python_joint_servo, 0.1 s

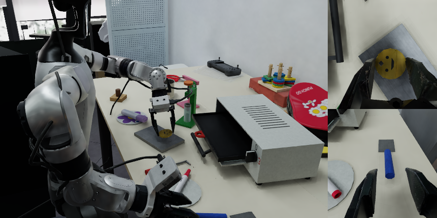R joints 60 -93 13 -15 82 -53 -5, 189 -352 69, 90 -7 -43, -7 -100 1, 39. L joints -65 43 -60 -14 -11 47 -61, 267 14 44, -1 -44 -90, -96 26 -12, 43. Camera -17 -776 510, 30 85 -42, 94 -33 0
right.servo_j([1.050, -1.620, 0.230, -0.268, 1.440, -0.929, -0.089])
right.gripper.move(0.039)
left.servo_j([-1.140, 0.753, -1.052, -0.248, -0.190, 0.825, -1.068])
left.gripper.move(0.043)

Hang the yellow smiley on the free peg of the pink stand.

right.gripper.move(0.040)
left.servo_j([-1.063, 0.953, -0.963, -0.505, -0.160, 0.857, -0.968])
left.gripper.move(0.040)
